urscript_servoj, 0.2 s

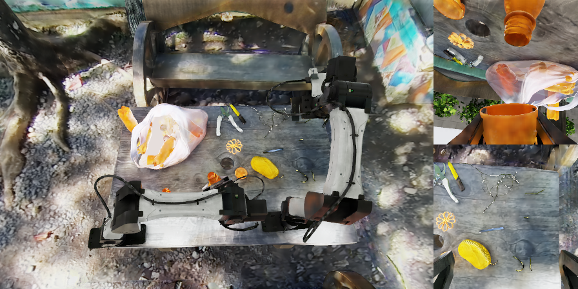R joints -13 76 97 -83 -5 -12, 274 -361 309, 48 -2 -88, -2 -100 2, 98. L joints -91 119 106 -88 -46 59, 113 -56 168, 72 12 -68, -34 92 -19, 40. Camera -156 -42 937, 47 -3 -88, -9 -100 -1
servoj([-0.2351, 1.3274, 1.7013, -1.4472, -0.0879, -0.2031]) # right
rq_move(0) # right
servoj([-1.5891, 2.0753, 1.8527, -1.5407, -0.8004, 1.0377]) # left
rq_move(151) # left

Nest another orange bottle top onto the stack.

servoj([-1.6506, 2.1689, 1.8311, -1.5569, -0.9662, 1.1637]) # left
rq_move(180) # left
